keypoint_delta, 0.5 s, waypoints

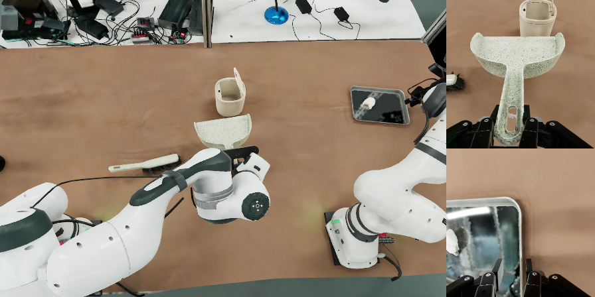R 896 1087 761, -43 90 4, 90 44 -9, 33. L 45 903 369, -10 77 63, 98 -2 18, 28. Camera 1133, 1 90 43, 100 -1 0

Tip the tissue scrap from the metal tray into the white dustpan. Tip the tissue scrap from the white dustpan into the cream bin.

R482533504499499501507502500 L500500500472500495527500505
